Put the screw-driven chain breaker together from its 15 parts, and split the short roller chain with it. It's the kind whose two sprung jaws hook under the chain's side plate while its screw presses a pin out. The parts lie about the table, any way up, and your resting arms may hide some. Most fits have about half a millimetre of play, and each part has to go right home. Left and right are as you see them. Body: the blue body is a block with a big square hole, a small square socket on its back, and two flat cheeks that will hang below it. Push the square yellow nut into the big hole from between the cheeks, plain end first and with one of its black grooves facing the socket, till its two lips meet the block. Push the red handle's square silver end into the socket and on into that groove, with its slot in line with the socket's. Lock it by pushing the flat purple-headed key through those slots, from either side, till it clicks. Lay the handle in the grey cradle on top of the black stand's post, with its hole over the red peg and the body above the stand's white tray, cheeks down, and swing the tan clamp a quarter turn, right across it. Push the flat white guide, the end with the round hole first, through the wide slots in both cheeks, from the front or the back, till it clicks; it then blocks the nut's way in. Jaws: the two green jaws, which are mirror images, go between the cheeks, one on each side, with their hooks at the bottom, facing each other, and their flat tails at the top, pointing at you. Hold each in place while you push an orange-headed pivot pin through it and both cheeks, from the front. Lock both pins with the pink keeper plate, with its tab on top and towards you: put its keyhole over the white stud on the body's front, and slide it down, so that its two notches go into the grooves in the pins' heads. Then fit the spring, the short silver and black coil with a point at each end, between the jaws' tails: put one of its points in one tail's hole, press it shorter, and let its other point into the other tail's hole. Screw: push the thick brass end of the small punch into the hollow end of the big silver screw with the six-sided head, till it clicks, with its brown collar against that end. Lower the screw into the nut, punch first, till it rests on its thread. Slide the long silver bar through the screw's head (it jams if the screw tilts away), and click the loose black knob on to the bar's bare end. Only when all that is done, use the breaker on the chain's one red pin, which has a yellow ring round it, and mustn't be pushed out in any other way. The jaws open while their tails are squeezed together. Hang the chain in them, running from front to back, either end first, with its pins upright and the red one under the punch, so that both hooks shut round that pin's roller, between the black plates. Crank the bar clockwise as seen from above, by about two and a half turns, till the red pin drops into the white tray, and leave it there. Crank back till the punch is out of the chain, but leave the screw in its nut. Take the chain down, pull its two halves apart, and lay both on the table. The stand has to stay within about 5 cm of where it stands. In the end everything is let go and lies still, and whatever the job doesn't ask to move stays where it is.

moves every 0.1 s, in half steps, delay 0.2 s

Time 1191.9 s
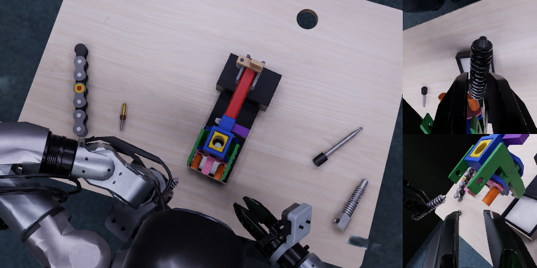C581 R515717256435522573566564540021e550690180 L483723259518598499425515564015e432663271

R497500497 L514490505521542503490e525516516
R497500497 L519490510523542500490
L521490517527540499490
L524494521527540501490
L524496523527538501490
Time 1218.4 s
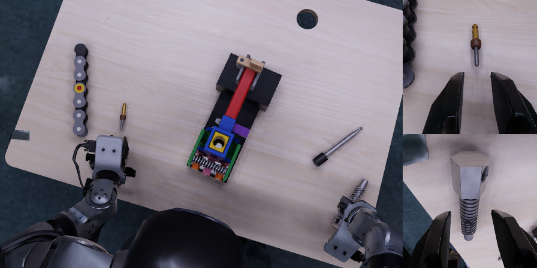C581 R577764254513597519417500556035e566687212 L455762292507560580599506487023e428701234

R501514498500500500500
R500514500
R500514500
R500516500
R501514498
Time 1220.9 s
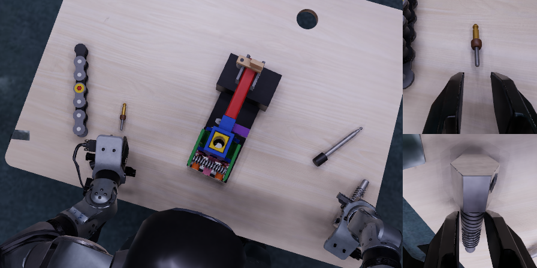C581 R578768254513597520417500556020e564689215 L455763293507560580599506487023e429702235

R496502499 L499514519
R496502499 L501514520
R495504497 L498512517500496500500
R495504497 L499508511
R495502497 L501508510
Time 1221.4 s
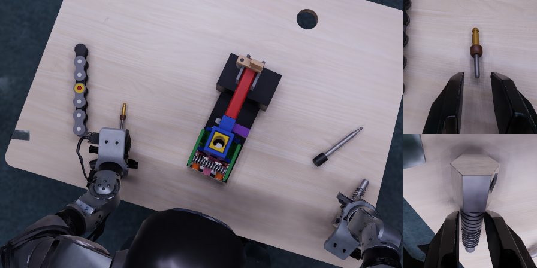C581 R578768254513597520417500556020e564689215 L456766297506559580599506488023e432704237

R495502497 L501508514
R497504497 L502508518
R497504497 L499506513
R497504497 L500502506
R495502497
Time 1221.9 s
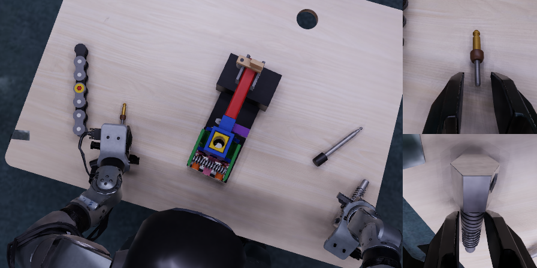C581 R578768254513597520417500556020e564689215 L456768299505560580599506489023e435706238

R495502497 L503500503501498498477
R495504497 L503500503501498498477
R497504497 L501500504501500498490
R497504497 L501498504
R495504497 L501498504
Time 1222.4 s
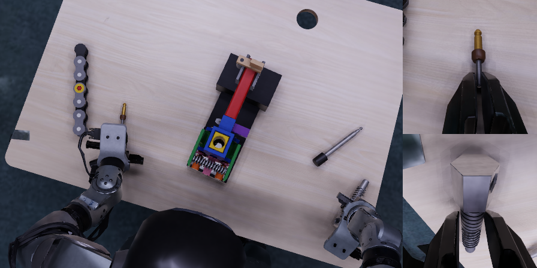C581 R578768254513597520417500556020e564689215 L456769299505559580599506489005e435706239

R495502497
R495502497
R497504497
R497504497
R497504497
R495502497
R495502497
R495504497
R497504497
R500478498 L500482500
R500450500 L500462500
R471434516505492505490 L503444512508502498496
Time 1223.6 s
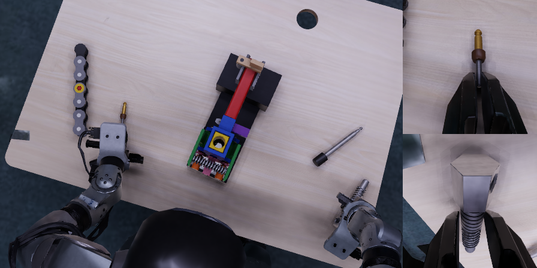C581 R578768254514597519417500556020e564689215 L456768300506559581599505489005e434705239

R449428534513486509490 L506436525515504494496
R428438541516480515490 L505440536523506492496
R431442544518478514490 L500446541527508493496
R431448544517478512490 L501452543529508493496
R452462531512484507490 L496466532520506499496
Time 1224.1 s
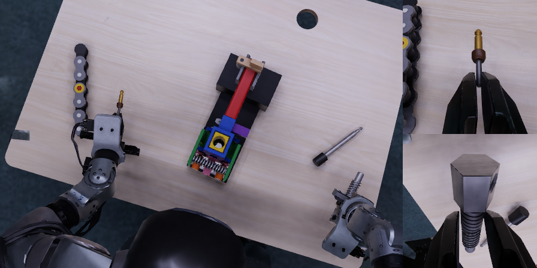C581 R571755258507597524413494549020e568683211 L456757304510552585599504487005e429701239

R441450536515480509490 L497452538526508497496
R425432546519472512490 L501436543534512496496
R406414551524464513490 L501416551544514495496
R402412545524460513490 L502412547545516497496
R406412536523460509490e502494510 L504410538546518501496
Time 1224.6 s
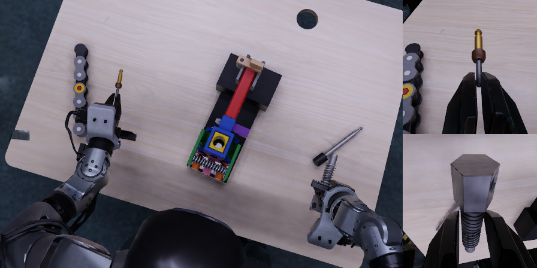C581 R557745265495594534407484532020e569680211 L456746313518533593598502480005e429701241

R407412532523458509490e501496514 L504406532546518501496e503502503
R409412525522458507490 L506406523544518503496e502502501
R414412520523458502490 L505404519544518503496
R418418510521458501490 L509408510543518506496
R423422505521458501490 L510408506545518505496
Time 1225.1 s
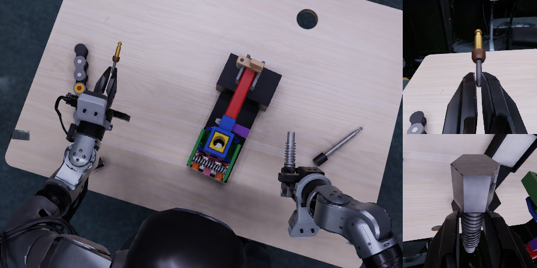C581 R537728272478587544403476499020e570678214 L458728320531503595595509469005e430701243

R427428498520458499490 L512410497543520508496
R430432493520458497490 L511412493544520510496
R436436491519458495490 L513416484542520512496
R441440488519460493490 L516418482542520510496
R449448486520460491490 L518422475542520512496
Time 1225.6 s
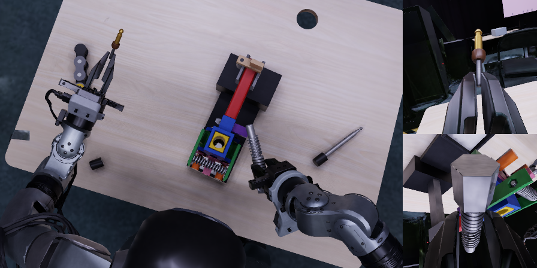C581 R522712272465581547408481465020e570674221 L460709321545476586588525461005e429699245

R452454483520460489490 L517426471543518514496
R461462483519460487490 L518432466541518516496
R463464483519462487490 L520434464539518517496
R471470485519462485490 L519438462539518517496e494494500
R474472486519462485490 L520442458540518519496e495496497
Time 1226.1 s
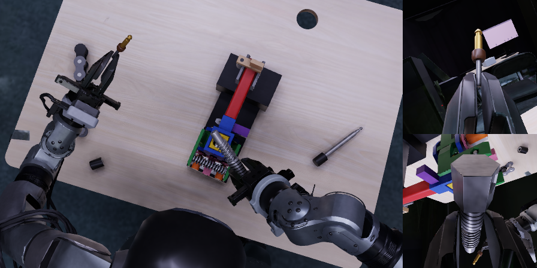C581 R512702270458577548422496438020e569670228 L465694315561459568578546458005e427697247

R483480492520464482490e488498526 L520450456540516519496
R487480499522468482490e487500524 L521454453539516523496
R495484505519474485490 L521460451537514524496
R501486510517482487490 L521464451537514524496
R501490510511490495490 L521470453537514524496
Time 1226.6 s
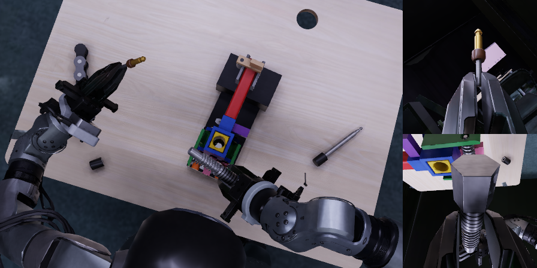C581 R507698266455577545443513419020e567668234 L470684306576454547564568464005e426695247

R498490509508496498490 L521472453537514526496
R498490507e503486497 L519480454536512528496
R499492504e505484495 L519484454536512528496
R497494503 L518488458536510528496
R495494505 L518492458535510530496
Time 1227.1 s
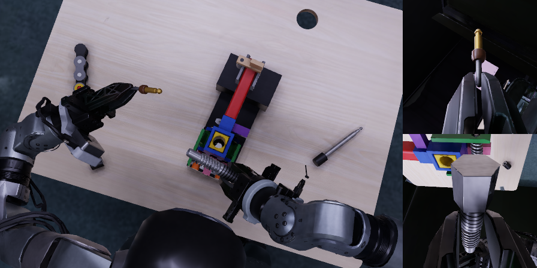C581 R508697267456577546449520416020e566667235 L475679296588461527545587478005e423693247

R498494507 L515498461533508531496
R498494507 L513500464533508531496
R498494507 L513504468533508531496
R497494505 L511506470533506533496
R497494505 L508510475531504533496
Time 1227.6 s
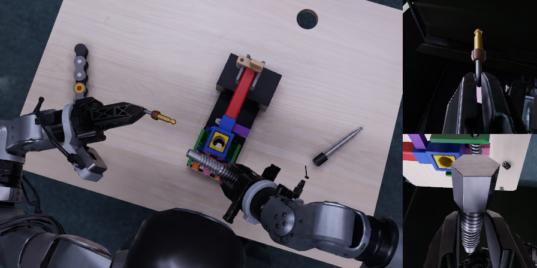C581 R508697267455577546449520416020e567666234 L479679287597478512523597498005e422692245

R497494505 L507510480529504532496
R497494505e503490495 L503506487520502522496
R497494505e503490495 L501506489518502520496
R497494505 L500508492517500518496
R495494505 L500508494518500520496
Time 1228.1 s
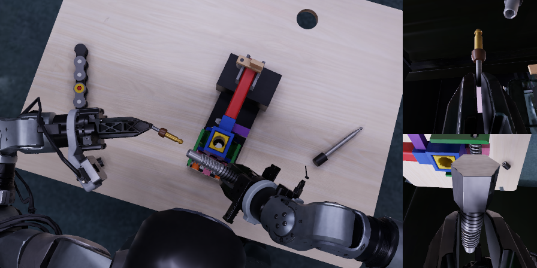C581 R508697267456577546449520416020e567666234 L481681282600499505500598517005e420689245

R498492507 L499504496512500514496e491484496
R498494507 L499504496515498517496e486478495
R498494507 L500504498520498522496
R498492507 L500500500517498516496
R497492505 L500498500514498513496
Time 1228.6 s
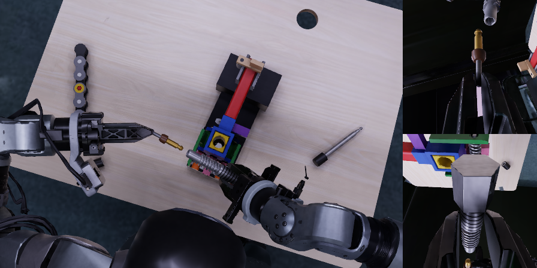C581 R508697267455577545449520416020e567665234 L481684280599514505486595528005e419686245

R497492505 L498500500512496514496
R497494505 L499498502509498510496
R498492507 L499496504
R497492505 L497496505
R497494505 L497498503
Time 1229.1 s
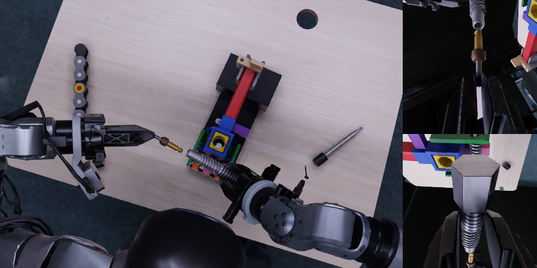C581 R508697267455577545449520416020e567665234 L482684280597524507475590537005e417684244

R497494505 L497498503
R498494507 L497496505
R497494505 L499496502
R497494505 L499496502
R497494505 L499496502
R497494505 L499496502
R497494505 L497496503
R497494505 L497496505
R497494505 L497496505
R497494505 L497496503
R497494505 L499496502
R497494505 L499496502
R499494504 L499496502
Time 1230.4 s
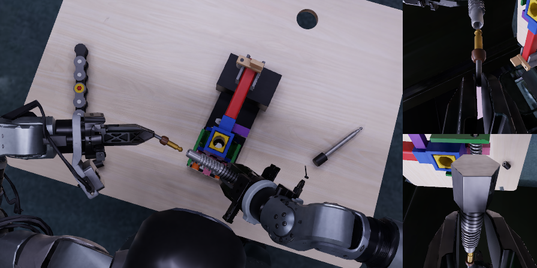C581 R508697267455577546449520416021e567665234 L482685280597524507475589537005e417684245

R499496504 L499496502
R499496502 L499496502
R499496502 L499496502
L499496502
L498496500
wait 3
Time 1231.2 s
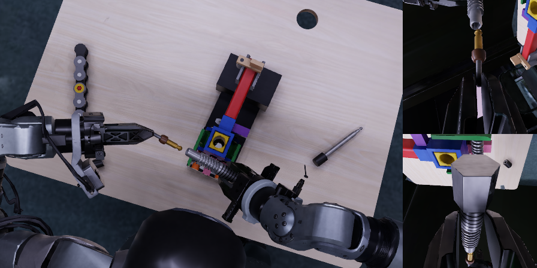C581 R507697267455576546449521417021e567665234 L481684280597524508475589537005e417684245

hold
L504500499498500499496
L508504498495500497496
L512506497493500498496
L512506497
L511506495
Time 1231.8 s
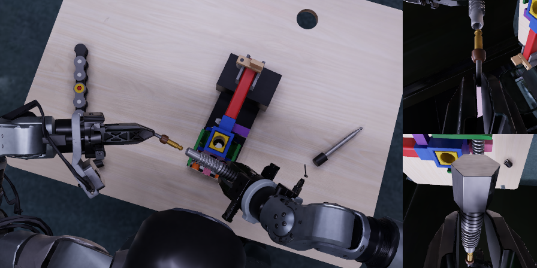C581 R507696268455576547449521417021e567665234 L482684280597523507476590536005e417684245

L511506495
L509506496
L509506496
L509508496
L511508493
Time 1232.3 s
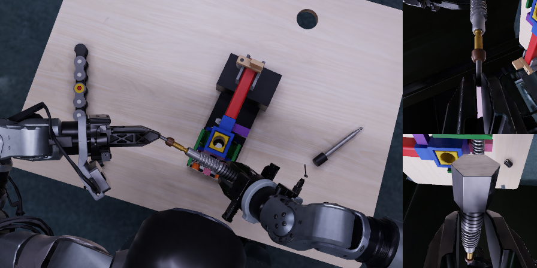C581 R507696268455576547449521417021e567665234 L484685280597522507477591535005e418685244

L509508494
L507506494
L503506497
L503504497
L501504498
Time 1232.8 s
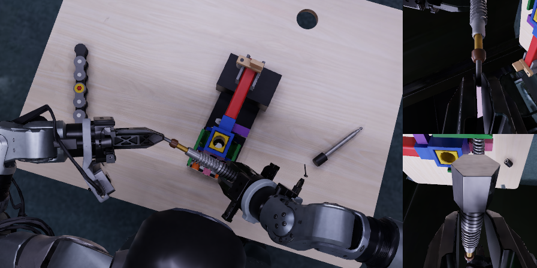C581 R507696268455576547449521417021e567665234 L485685279597522507477591534005e418685244

L501504498
L501504498
L501504498
L501504498
L501504498
L501504498
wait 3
R499498502502500501490 L503502495
R495494503503500503490 L506504492500502502496
R495494503 L510504491
R497494503 L512506491
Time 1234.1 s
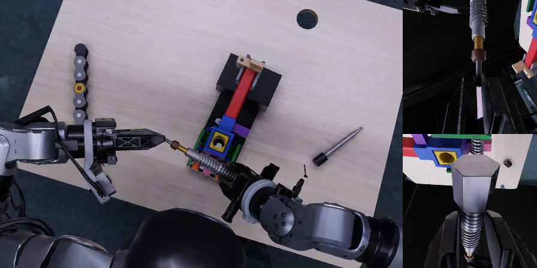C581 R507696267455576546449520416020e567665234 L486686278597522507477591535005e418686244

R499496504 L514508490
R500496502 L514508490
R500496502 L514508490
R499496504 L514508490
R495494505503500503490 L510508489499504502495
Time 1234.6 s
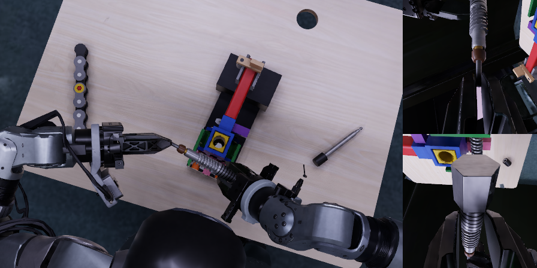C581 R507696267454576546449520416020e567665234 L488687277597523507476591535005e418687243

R489488507504500507490 L507506488
R483484506504500509490 L504506484499508502496
R480480509507500513490 L506506482500508502496
R479480507507500511490 L504506483499508502496
R482480509507500511490 L504506483500508502495
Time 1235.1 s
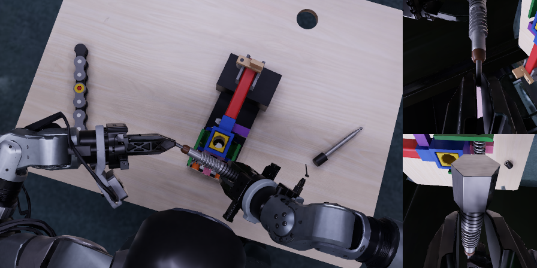C581 R508696268456576547449522417021e567665234 L489688277597523508476591534005e419688243

R485484506504498509490 L502504485500508502496
R486488503504498507490 L503502487500506502496
R488490503502500508490 L501502489
R490492501501500506490 L500500492500504500496
R492496500501500504490 L500500494
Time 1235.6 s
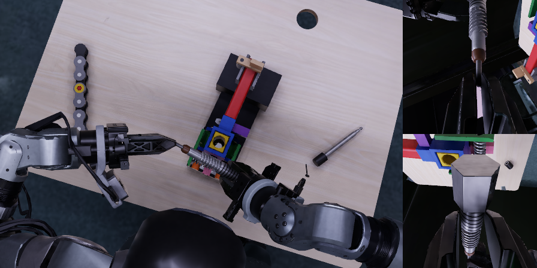C581 R508697268456576547449522417021e567665234 L489688277597523508476591534005e419688243

R494496500 L501498496
R494496500 L501498496
R494496500 L501500496
R494496501 L500500494
R494496501 L500500494
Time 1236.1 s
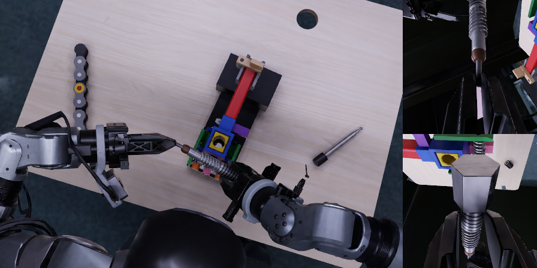C581 R508697268456576547448521417021e567665234 L489688277597523508476591535005e419688243

R494496501 L500500494
R494496501 L500500494
R494496501 L500500494
R494496501 L500500494
R494496500 L500500494
R494496500 L500500494
R494496501 L501498496
R494494501
R494494501
R494494501
R494496501
R494494501 L501498498500500500514
R494494501 L501498498500500500512
R496496501 L500500502500498500509
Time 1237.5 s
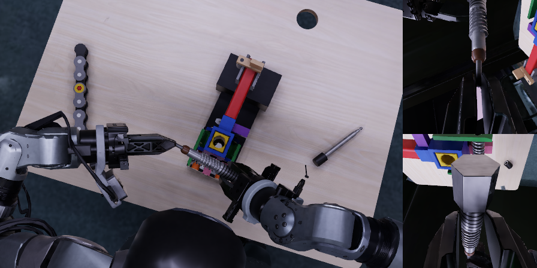C581 R508697267455576547449521417021e567665234 L489688277597523507476591535006e419687243

L499500511
L499500511
L499500511
L497500513
L497500513
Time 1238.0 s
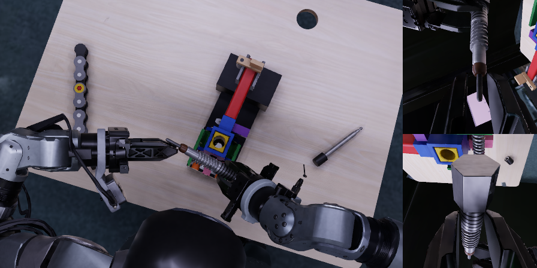C581 R507696268454575548448521417021e567665234 L490688275597523504477591535016e419687243

L499500511
L499500511
L499500511
L498500509
L498500509
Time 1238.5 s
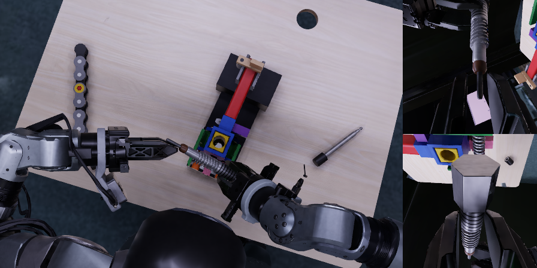C581 R507696268454575548448521417021e567665234 L490688275597523505477591535016e419687243

L498500509
L498500509
L498500509
L498500507
L497500505
L499500504
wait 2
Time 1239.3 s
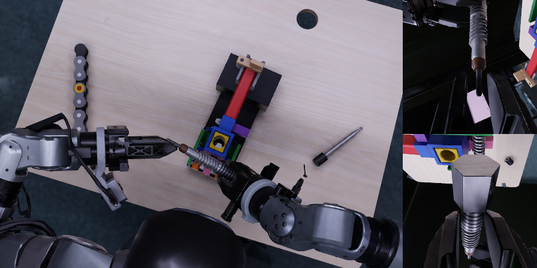C581 R507696268454575548448521417021e567665234 L490687276597523506476591535016e419687243

hold
R516486506492508510490 L487496499500500500522
R531470515485516522490 L474494496500502500522
R538462521479524530490 L459492494500500498512
R535458522477524533490 L453492495499498496500
R532462519478524535490 L463508501496488491500
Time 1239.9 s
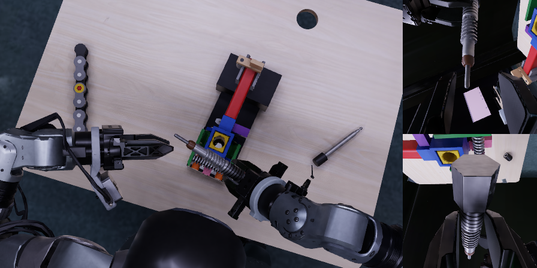C581 R510694268451575545443512419021e569665230 L487687276597524506475591534037e418687242

R527468516476522537490 L475524508491480488500
R525470516476522537490 L485542512484472487500
R523468517476524537490 L489550513481470488500
R522470513476524537490 L495548514476468487500
R519472512474524537490 L499546513472470488500
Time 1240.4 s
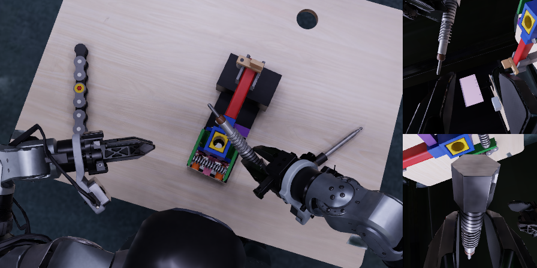C581 R517687273442570543429484431021e571664224 L480691277597516518480595524037e420692234

R516472513476522537490 L502544510468474489500
R515474511474524537490 L502542510466476488500
R515478509474524537490 L506538507462478489500
R515478511474524537490 L507532504460480488500
R511478510475522539490 L509526504460484488500
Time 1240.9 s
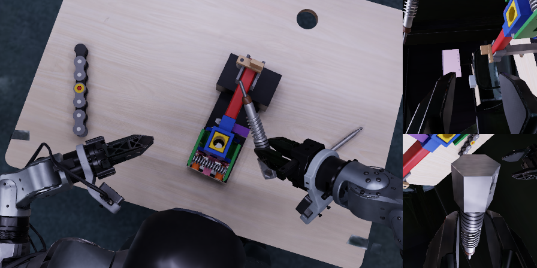C581 R521682276434562543426455450021e572662221 L480701280592514536486599498037e425697225

R511480510475524539490 L511524503458486488500
R509480510475524539490 L513522503456488488500
R509480510474524537490 L515520500456490488500
R506480509477524539490 L516518500456494488500
R506482507475524539490 L516518498454496489500
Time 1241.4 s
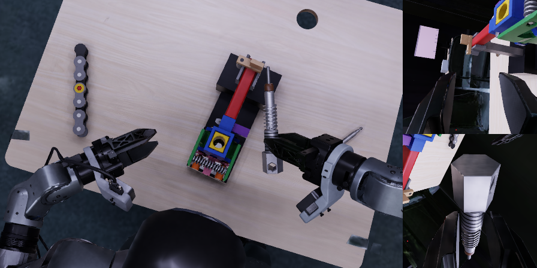C581 R524679278427552544434430473021e572661219 L481707283588520543496594466037e425697222

R504482507475524539490 L518516498452498489500
R502480510477524539490 L520512497454500489500
R504482509477524539490 L520508497454502491500
R502484508477524539490 L522508497454506491500
R497484505477522539490 L522506497452508489500
